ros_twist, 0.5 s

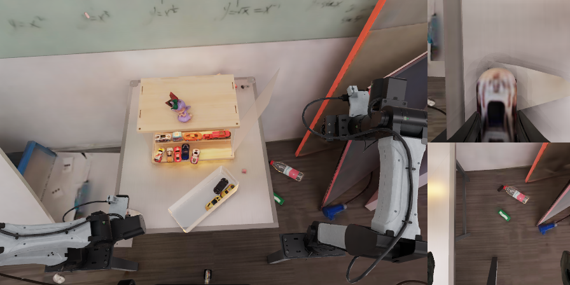R 275 -433 321, 48 0 -88, -1 -100 0, 98. L 111 262 22, 42 10 -90, -1 -99 -12, 28. Camera -93 -42 956, 47 -3 -88, -5 -100 1

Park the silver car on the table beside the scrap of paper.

right_twist: {linear: {x: 0.000, y: 0.000, z: 0.000}, angular: {x: 0.00, y: 0.00, z: 0.00}}
right_gripper: {position: 0.098}
left_twist: {linear: {x: 0.000, y: 0.000, z: -0.001}, angular: {x: 0.00, y: 0.00, z: 0.00}}
left_gripper: {position: 0.017}
